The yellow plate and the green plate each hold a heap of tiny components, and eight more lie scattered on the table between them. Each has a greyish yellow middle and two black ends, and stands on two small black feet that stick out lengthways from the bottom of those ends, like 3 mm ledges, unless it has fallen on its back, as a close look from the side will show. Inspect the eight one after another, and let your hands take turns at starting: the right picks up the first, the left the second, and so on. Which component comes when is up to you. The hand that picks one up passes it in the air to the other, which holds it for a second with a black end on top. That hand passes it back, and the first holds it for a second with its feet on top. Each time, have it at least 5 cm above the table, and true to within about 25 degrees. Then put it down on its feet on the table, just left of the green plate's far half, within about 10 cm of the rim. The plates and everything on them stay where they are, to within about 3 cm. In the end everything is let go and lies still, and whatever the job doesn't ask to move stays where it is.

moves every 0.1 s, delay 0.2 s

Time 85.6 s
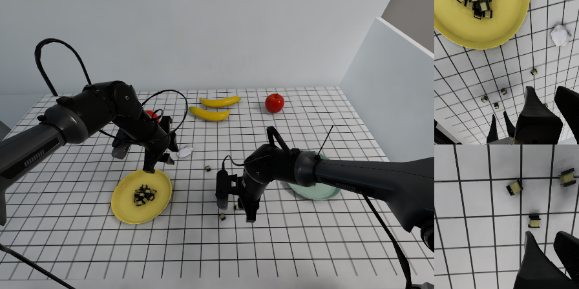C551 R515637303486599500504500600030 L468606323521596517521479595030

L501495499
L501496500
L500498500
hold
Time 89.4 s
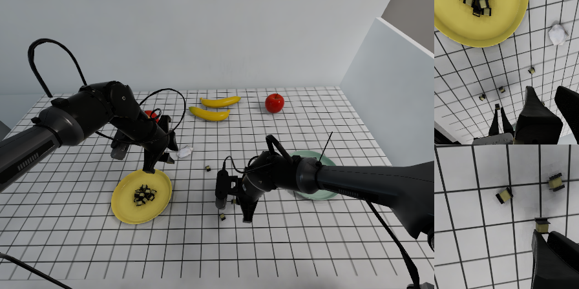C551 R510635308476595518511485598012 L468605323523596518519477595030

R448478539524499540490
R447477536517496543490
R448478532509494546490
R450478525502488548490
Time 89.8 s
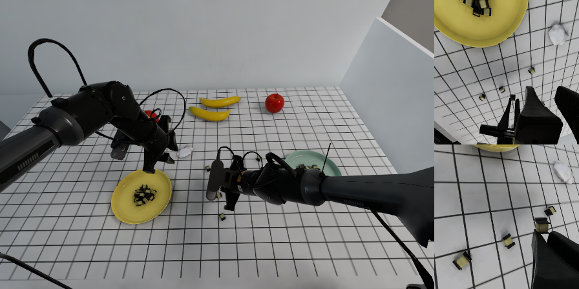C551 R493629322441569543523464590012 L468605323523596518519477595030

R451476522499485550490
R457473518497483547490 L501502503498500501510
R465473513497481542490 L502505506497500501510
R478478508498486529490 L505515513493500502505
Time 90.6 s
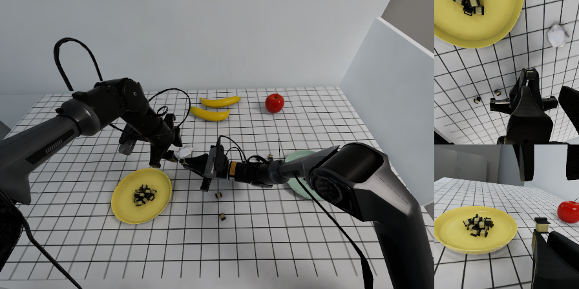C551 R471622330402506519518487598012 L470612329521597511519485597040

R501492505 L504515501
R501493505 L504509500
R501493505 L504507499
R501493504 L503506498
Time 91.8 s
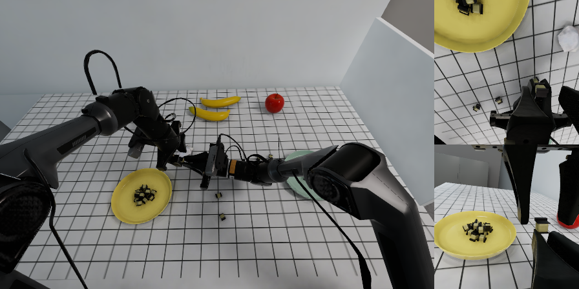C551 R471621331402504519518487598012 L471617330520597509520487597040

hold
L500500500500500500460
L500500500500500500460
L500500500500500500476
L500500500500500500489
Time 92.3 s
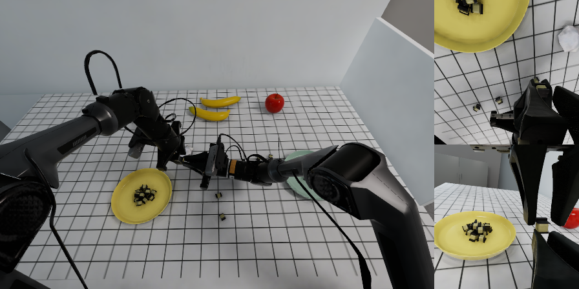C551 R471621331402504519518487597012 L471617329520598509520487597012

L500500500500500500489
L500500500500500500489
R500500499500500500540
R500499499501500500540
R500500499500500500531
R500501499500499500510
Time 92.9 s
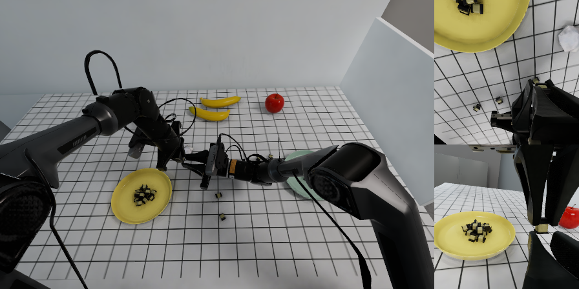C551 R471620331402504519518487597046 L471617329520598509520487597012

hold
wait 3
R500502500
hold
R500502500
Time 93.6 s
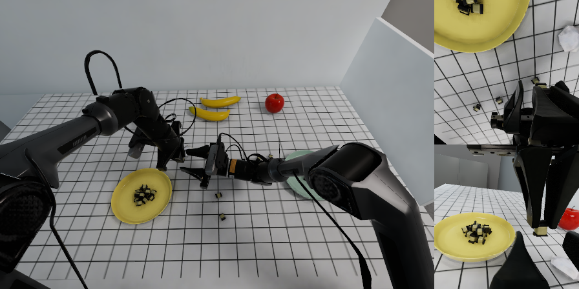C551 R471620331402503519518487597052 L471617329520598509520487597012

R500502500
R500502500
hold
hold
R500501500500501500460
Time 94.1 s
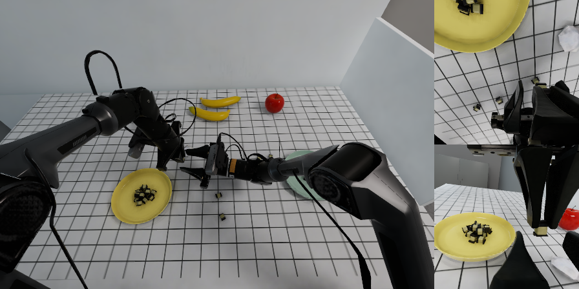C551 R471620331402503518518487598052 L471617329520598509520487597012

R500500500500501500460
R500501500500500500464
R500501500500500500483
R500500500500501500489
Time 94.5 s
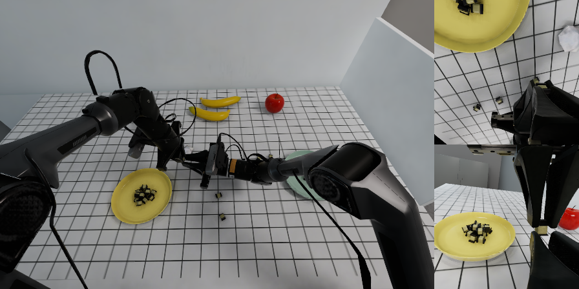C551 R471620331402503518518487598012 L471617330520597509520487597012

R500500500500500500489
R500500500500500500489
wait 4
L500500500500500500519
L500500500500500500519
L500500500500500500513
hold
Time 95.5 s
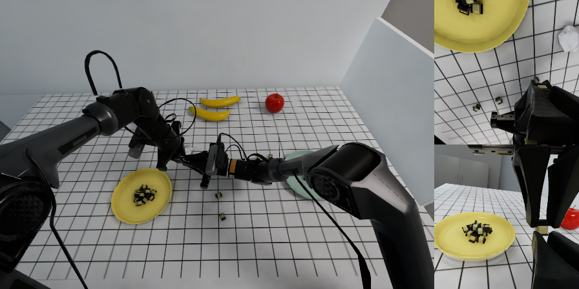C551 R471620331402503518518487598012 L471617330520597509520487597029

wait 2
R506500500500501499490 L498492499
R513501499501501498490 L497484498
R536493503503503496490 L496479498
R557483507506505496490 L495476499
R549455526510508503490 L495481500
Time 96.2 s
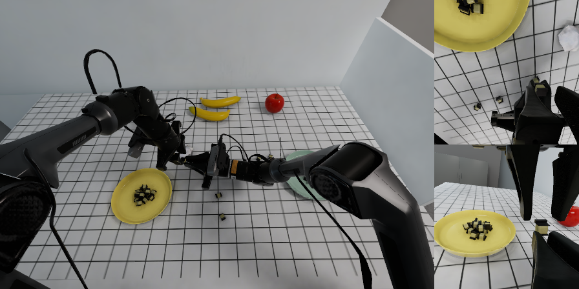C551 R478620332403506521521487597012 L471614329521597508521487597029

R531433542514511510490 L495488500
R511415549515511517490 L498494501502502502500
R502405552516511521490 L500498502502505504500
R500398546515510525490 L508507504505519509500
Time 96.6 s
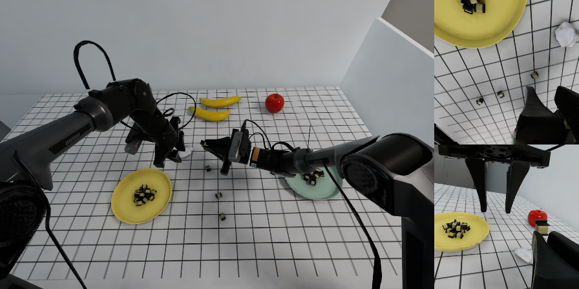C551 R487601346406492533534476591012 L471612329521597508522487597029

R502396541513509526490 L516517506508533515500
R505395531512507528490 L524526507509545519500
R506396523511505528490 L528530509511551521500
R510397513510502529490 L526526511511547519500
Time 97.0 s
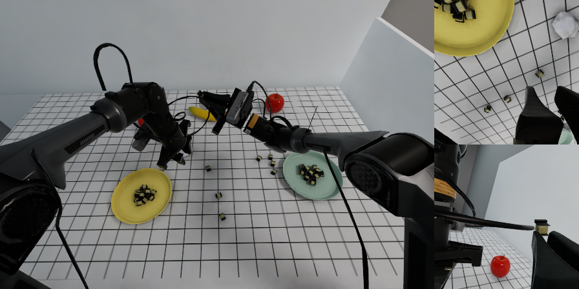C551 R488570359415464539549474583012 L476617328511599507551488585029

R513398506510500530490 L524521511510542517500
R519400497510498531490 L515512511508528511500
R524401490510497532490 L509505510506517507500
R531405481510495532490 L503500510504507503500
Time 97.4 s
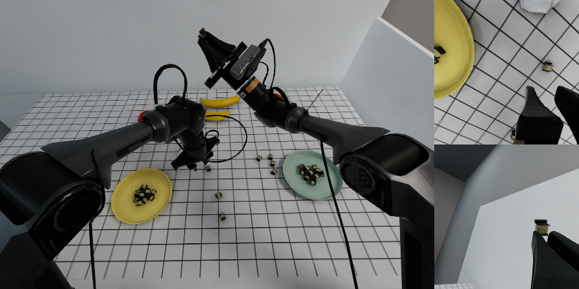C551 R493535363435432534559482578012 L485626329497599512587496549029

R537407474511493532490 L501497509504503501500
R543414466511490532490 L500496507503501500500
R547419461512488532490 L500496507503501500500
R545435462510488528490 L500496507503501500500
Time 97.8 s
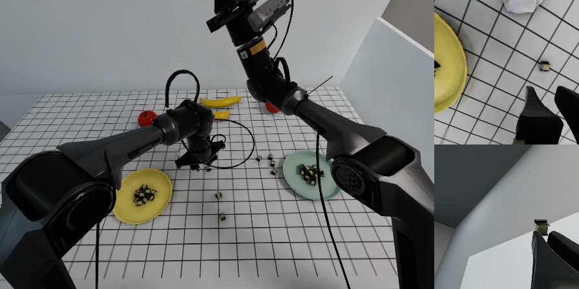C551 R507499354468407517559495581012 L485627330496599514590498544029

R541448465509488525490 L500496507
R526469477505491516490 L500497506
R515482486503494509490 L500498504
R504494496500497503490 L499498502
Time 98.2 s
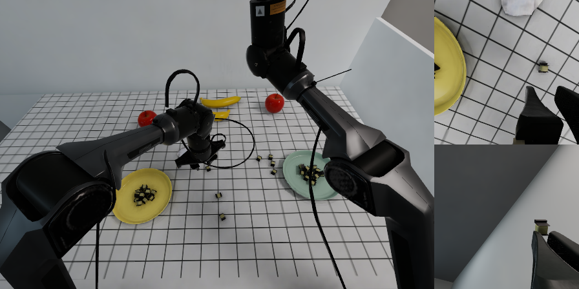C551 R520482344493400505551500586012 L485627331496599515590497544029

R499498499
R497500501
R496500501
R496500501
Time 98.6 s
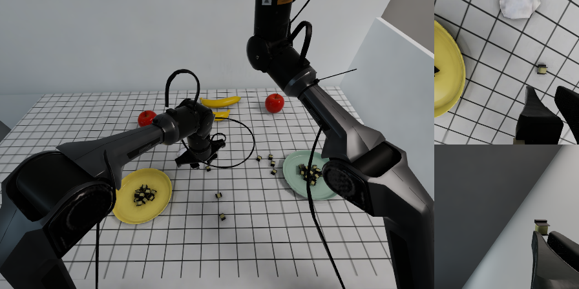C551 R522481342496400503549501587012 L485627331496599516590497543029

R496500500
R497500500
R497500501
R498500501
R499500501
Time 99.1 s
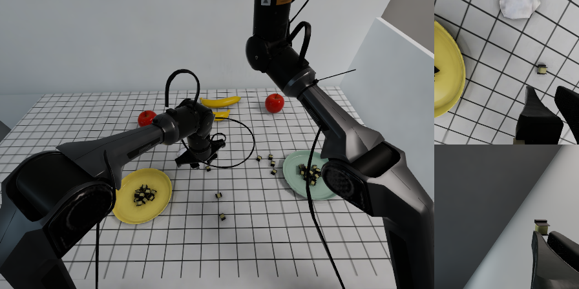C551 R521481342496400504549501587012 L485626331496599516590496543029

hold
hold
hold
hold
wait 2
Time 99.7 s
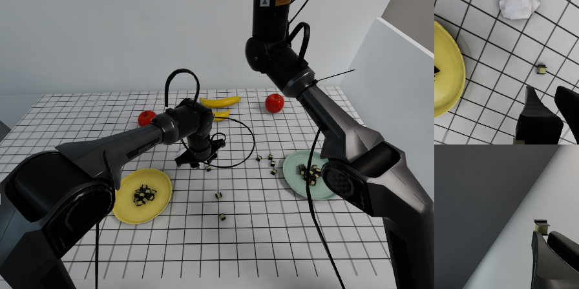C551 R521481343495400504549501587012 L485626331496599516590496543029

hold
hold
hold
hold
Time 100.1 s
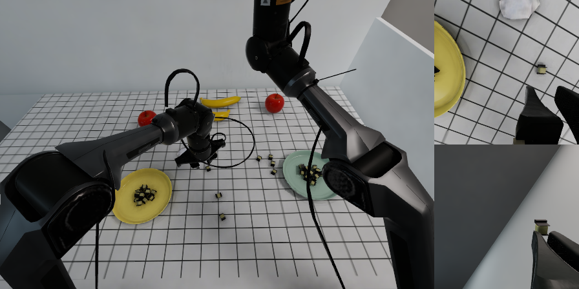C551 R521481343495400504549501587012 L485626331496599516590496543029

R497500505497500498490
R494500510494500496490
R484508530481499488490
R475515546470499481490
R472536554459498476490
R473554555454499473490
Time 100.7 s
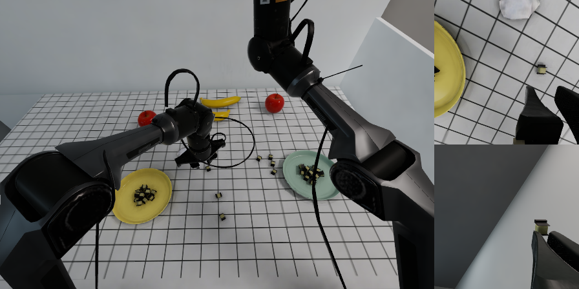C551 R516483350484404522548512587012 L485626331496599516590496543029

R482574544453500473490
R490586534454500473490
R499594521457501475490
R505598513459501477490
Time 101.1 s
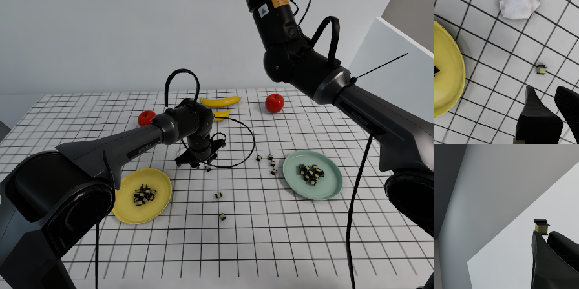C551 R508506367457439567554542573012 L485626331496599516590496543029

R510599504462502479490
R513599499464503480490
R517598494465503481490
R519597490466503481490
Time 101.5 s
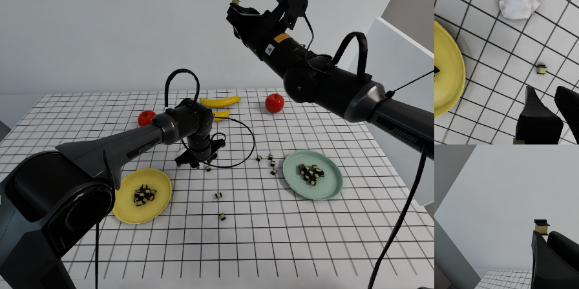C551 R510546368448496586570556545012 L485626331496599516590496543029

R522596486466504482490
R524595483466504482490
R526594481465505482490
R527594480464505480490
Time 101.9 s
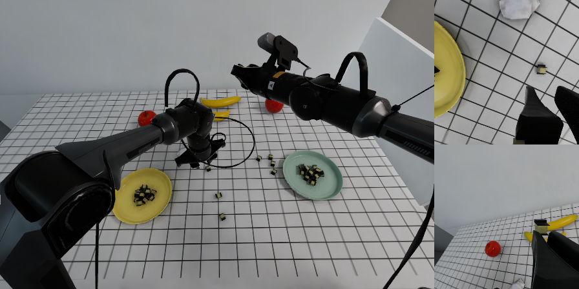C551 R516576362454537581581555521012 L485626331496599516590496543029

R529596478462506479490
R531596475460507478490
R534587470461507477490
R536579466461508477490
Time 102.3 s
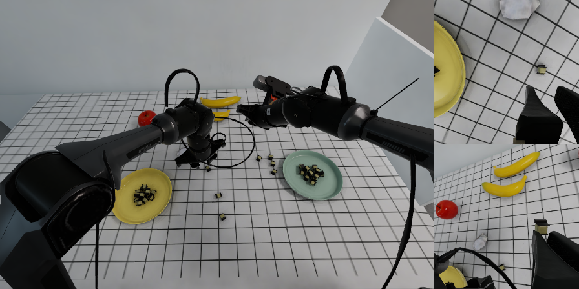C551 R526612351475582552594534492012 L485626331496599516590496543029

R534568468467507479490
R531561471472506482490
R521548484484504489490
R512538496493502494490
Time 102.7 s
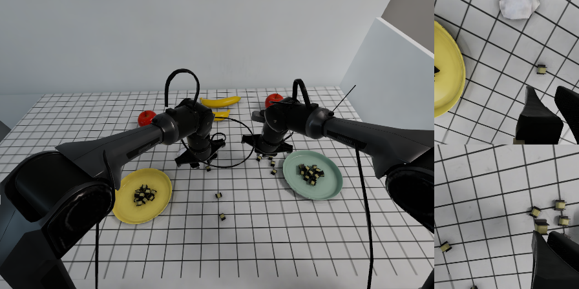C551 R535633339497598520597507479012 L485626331496599516590496543029

R505524503
R503516505
R502509506
R502506506
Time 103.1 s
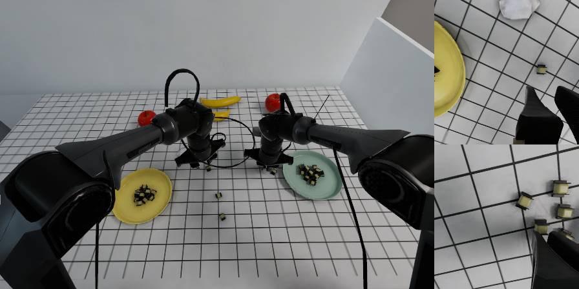C551 R538642336502599513597501477012 L485626331496599516590496543029

R502505505
R502504505
R502504505
R502504505
R502504504
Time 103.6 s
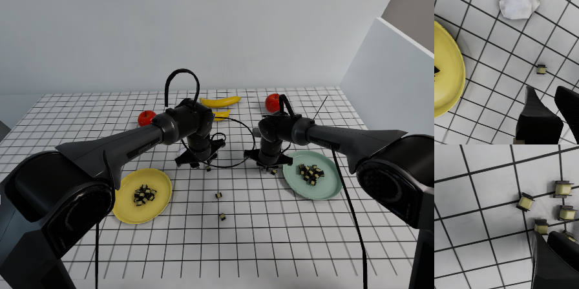C551 R538643337502599513597501477012 L485626331496599516590496543029

R502502503
R502502502
R501502501
hold
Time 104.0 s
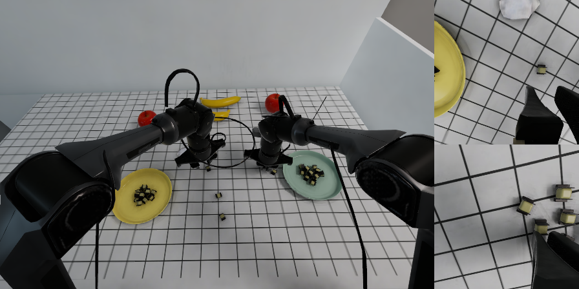C551 R538643338502599514597501477012 L485626331496599516590496543029

hold
R501501500499500500514 L503505502
R501501500499500500513 L505509503499500501500
R501495500500500500509 L510520506497501502500
R499485501 L514529509496502503500
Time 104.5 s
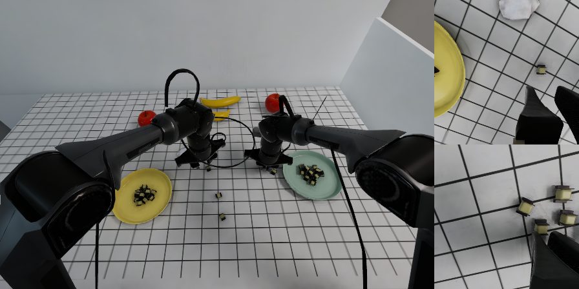C551 R539644338503599514597500476024 L486627332496599516590496543029

R502464494500510505500 L513526506496502503500
R505442488500520509500 L511520502497502502500
R510432477500538516507 L507510500
R512435467499550521507 L505505499
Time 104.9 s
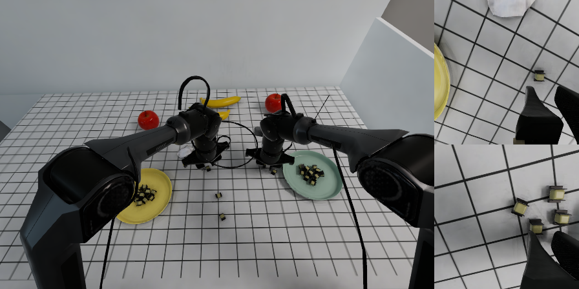C551 R540637337502599514595503469024 L489634335494599513591500542029

R514443460496557524500 L504503499
R514448458495558526500 L503503499
R511455462495551524500 L503504498
R507460466495544522500 L502503498
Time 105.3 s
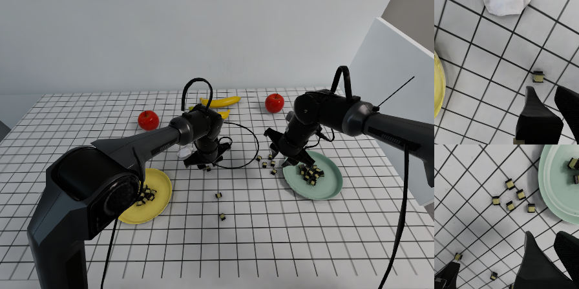C551 R547616326486597518550523417030 L490635335494599513591500542029

R502473476497529516500 L501502499
R499482483497517510500
R497490490498507506500
R497493492499503504500
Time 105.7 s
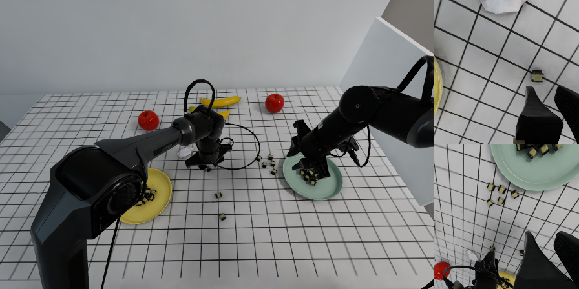C551 R549608320478595522517526405030 L490635335494599513591500541029

R497495493
R496495494
R496495494
R496495494
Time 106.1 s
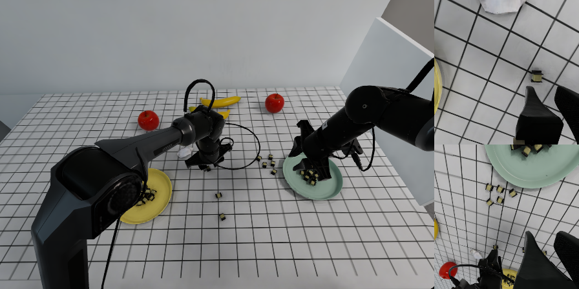C551 R549608319477595522515525404030 L490635335494599513591500541029

R497496495
R498498497
R499499498
hold
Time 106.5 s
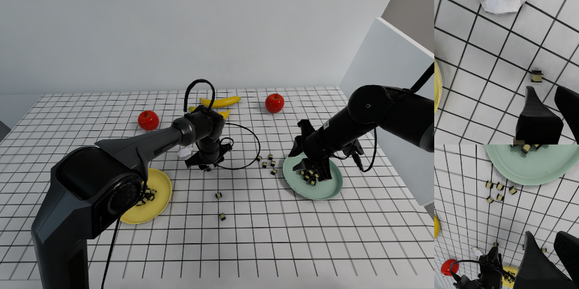C551 R549606318475594522514526404030 L490635335494599513591500541029

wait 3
L500505500
L500510500
L499517499
L499523498500501500500
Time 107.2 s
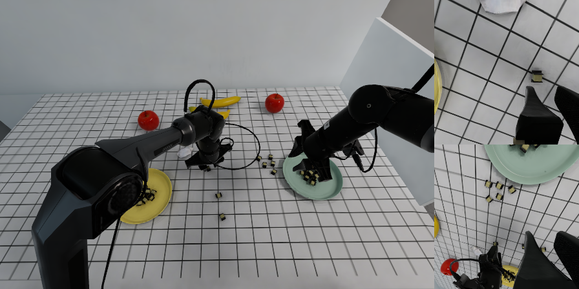C551 R548606318475594522514526404030 L490637335494599512591500541029

L499520498
L498515499
L498508499
L498504499
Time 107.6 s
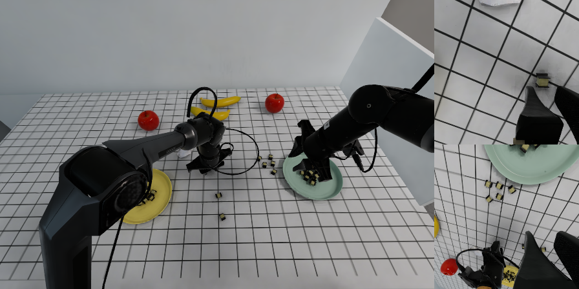C551 R548606318475594522514525404030 L490642334494599512591500541029

L498504499
L498503499
L498503499
L498503499
L498503499
L499502499
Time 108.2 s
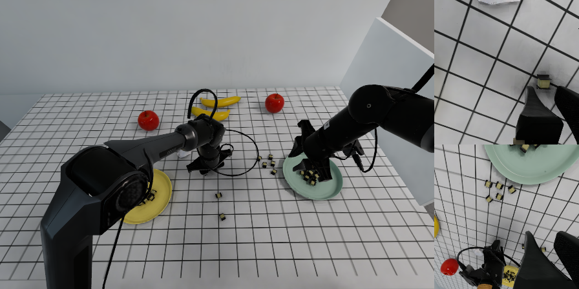C551 R548606318475594522514525404030 L490643334494599512591500540029

hold
hold
hold
hold
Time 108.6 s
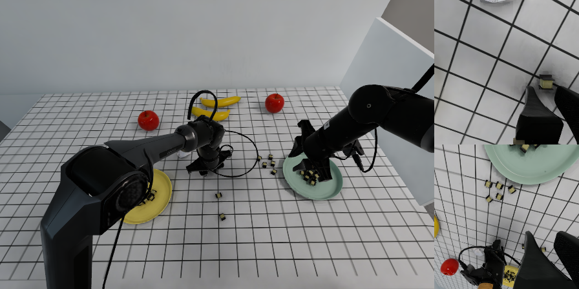C551 R548606318475594522514525404030 L490643334494599512592501540029

L500500500500501500471
L500500500500501500471
L500500500500500500486
L500500500500500500489
L500500500500500500489
